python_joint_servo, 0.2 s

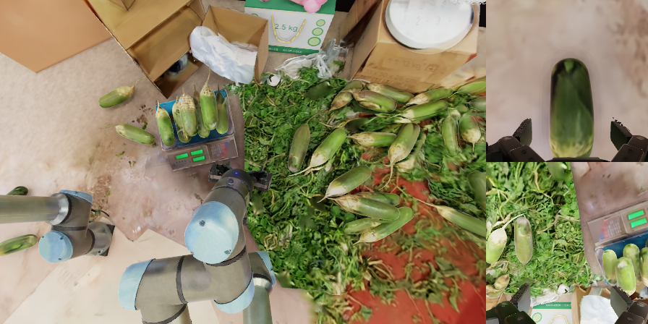R joints -72 -53 -112 -78 80 18, 368 -366 429, 48 -1 -88, 2 100 0, 87. L joints 4 -96 -123 -51 90 -46, 101 761 93, 0 0 -100, -63 -78 0, 88. Camera 278 -426 1029, 17 11 -98, 16 -98 -8
right.servo_j([-1.257, -0.920, -1.952, -1.366, 1.402, 0.312])
right.gripper.move(0.087)
left.servo_j([0.075, -1.671, -2.140, -0.897, 1.566, -0.804])
left.gripper.move(0.088)

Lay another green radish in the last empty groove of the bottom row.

left.servo_j([0.076, -1.677, -2.145, -0.885, 1.566, -0.806])
